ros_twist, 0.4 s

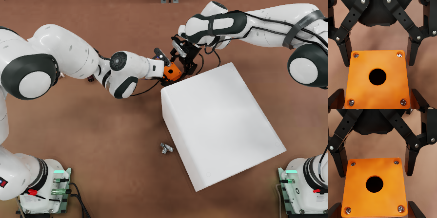R 482 -17 41, -32 47 -82, 83 55 -1, 89. L 457 25 46, 31 -48 -82, -84 -55 0, 89. Camera -112 18 1019, 38 2 -93, 0 -100 -2

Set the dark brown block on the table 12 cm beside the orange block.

right_twist: {linear: {x: -0.006, y: -0.013, z: 0.043}, angular: {x: 0.00, y: 0.00, z: 0.00}}
right_gripper: {position: 0.089}
left_twist: {linear: {x: -0.016, y: 0.023, z: 0.037}, angular: {x: 0.00, y: 0.00, z: 0.00}}
left_gripper: {position: 0.089}
